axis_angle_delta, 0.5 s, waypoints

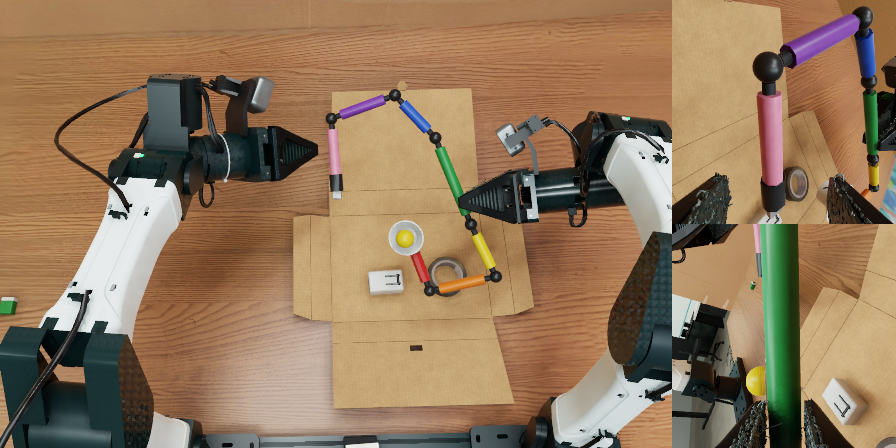R 322 -149 180, 5 94 -34, 46 -32 -83, 13. L 388 77 216, 31 -83 -46, -40 -56 73, 40. Camera 20 33 895, 36 0 -93, -3 -100 -1

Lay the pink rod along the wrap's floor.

right position: 0.0 0.0 -0.1; rotation: -0.06 0.96 0.28 0.1; gripper: 0.0
left position: 1.6 -2.8 -2.1; rotation: -0.33 0.85 0.42 2.1; gripper: 4.2
